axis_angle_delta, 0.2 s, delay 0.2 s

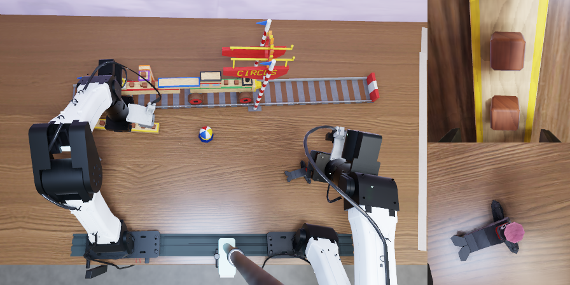R 205 -283 167, 41 -6 -91, -16 -99 0, 70. L 359 270 33, 1 0 -100, -100 6 -1, 45. Camera 40 21 912, 28 -2 -96, 0 -100 2

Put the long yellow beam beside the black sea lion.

right position: 0.0 0.0 0.0; rotation: -0.54 -0.49 -0.69 0.1
left position: -0.1 -0.1 -1.4; rotation: -0.22 0.95 0.23 0.6; gripper: 4.4
